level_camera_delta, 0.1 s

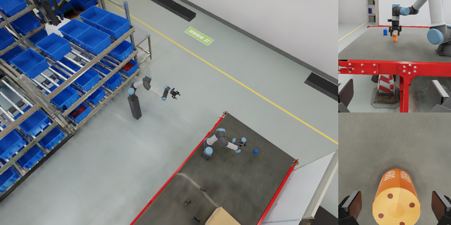R 1165 3347 1216, 1 100 0, -10 0 -100, 76. L 194 3095 2002, 77 16 -62, -62 0 -78, 85. Camera 3416, 1 88 48, 100 -1 0

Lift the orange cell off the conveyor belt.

R500506499500500501459 L500500500500500500500
